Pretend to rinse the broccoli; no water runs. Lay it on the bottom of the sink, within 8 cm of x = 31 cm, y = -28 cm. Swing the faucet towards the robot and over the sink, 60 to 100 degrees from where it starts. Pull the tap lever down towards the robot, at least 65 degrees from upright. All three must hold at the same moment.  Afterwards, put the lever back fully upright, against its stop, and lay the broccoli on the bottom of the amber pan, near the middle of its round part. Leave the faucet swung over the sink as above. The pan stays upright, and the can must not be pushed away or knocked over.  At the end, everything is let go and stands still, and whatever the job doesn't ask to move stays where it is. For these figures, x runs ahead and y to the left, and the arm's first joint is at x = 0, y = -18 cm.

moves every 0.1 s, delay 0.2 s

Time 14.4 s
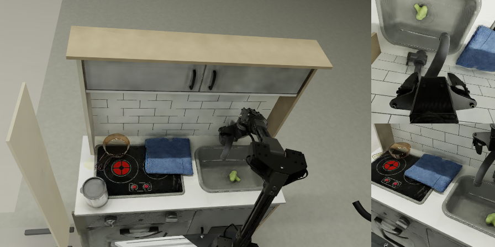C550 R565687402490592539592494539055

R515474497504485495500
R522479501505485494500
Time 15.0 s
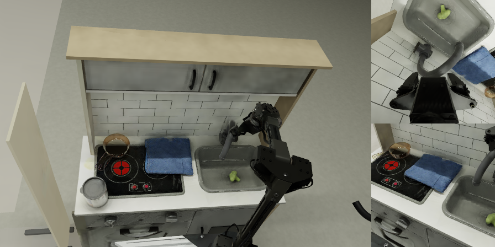C550 R573677402485590541566478571055

R522522510502486495500
R513527512502485495500
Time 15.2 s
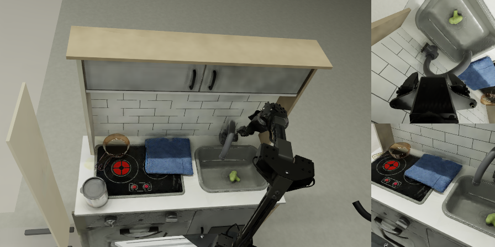C550 R577679403484590542556474579055

R507531514502484495500
R503533515503484495500
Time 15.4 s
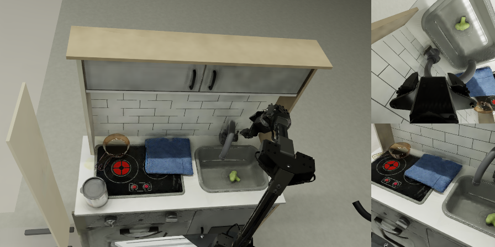C550 R578683405482590540544471585055

R500532516504484494500
R500533516503484494500
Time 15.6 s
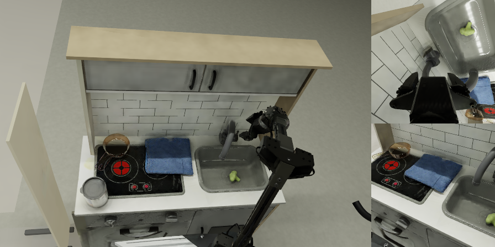C550 R579689408480590539532468589055

R499533516503484494500
R499532516503487495500
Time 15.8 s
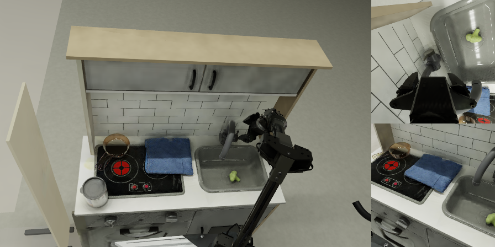C550 R579694410479590539519465592055

R500530515502491496500
R502527512502494497500
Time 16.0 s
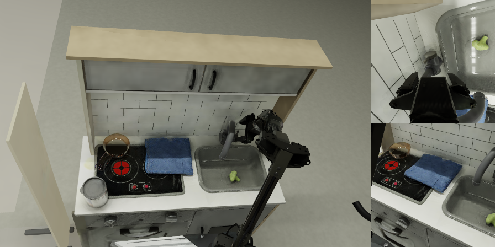C550 R577699413477589539508462592055

R503524510502496498500
R504521506
